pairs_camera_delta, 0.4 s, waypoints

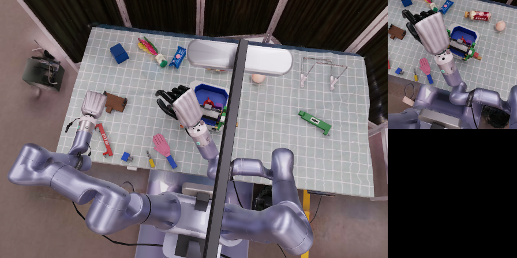R -106 -92 790, -98 -14 11, -2 -52 -85, 20, tips -27 95 108, -47 113 135, -41 79 80, -55 82 68, -71 77 58. L -395 -96 1150, 0 8 100, 29 -95 7, 41, tips 11 98 126, 30 128 150, 33 77 94, 46 80 80, 63 78 73. Camera 1177, 0 -28 -96

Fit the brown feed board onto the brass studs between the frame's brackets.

R: position x=+28 y=-5 z=+21 rotation rx=+0.3 ry=+0.0 rz=+5.5 grip=+7 thumb thumb_x=+0 thumb_y=+0 thumb_z=+0 index index_x=+0 index_y=-1 index_z=+0 middle middle_x=+0 middle_y=+0 middle_z=+0 | L: rotation rx=-0.1 ry=+0.0 rz=+0.1 grip=+7 index index_x=+0 index_y=+0 index_z=+0 little little_x=+0 little_y=+0 little_z=+0
